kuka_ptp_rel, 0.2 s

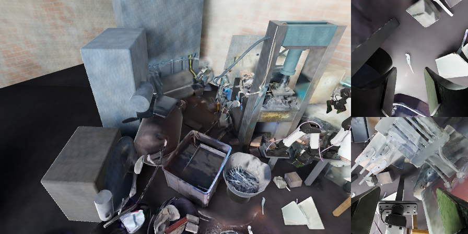R joints -12 86 110 -86 -5 -11, 278 -280 758, 48 -1 -88, 0 -100 1, 87. L joints -103 111 40 -31 -14 -71, -35 43 363, 29 13 -95, -52 -81 -27, 44. Camera -1257 1092 1836, 78 5 -62, 6 -100 0

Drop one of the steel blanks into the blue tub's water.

L: PTP_REL {A1 -4.71, A2 13.33, A3 5.75, A4 7.30, A5 1.28, A6 -4.83}
L: GRIP(31.6)
